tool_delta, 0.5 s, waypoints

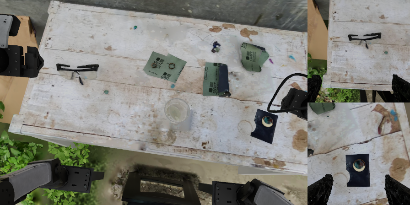R 434 637 193, 15 93 34, 91 1 -42, 70. L -321 503 267, 4 89 45, 100 0 -9, 94. Camera 806, 1 95 30, 100 -1 0

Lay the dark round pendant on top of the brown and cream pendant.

R496500500500498500501 L500500500
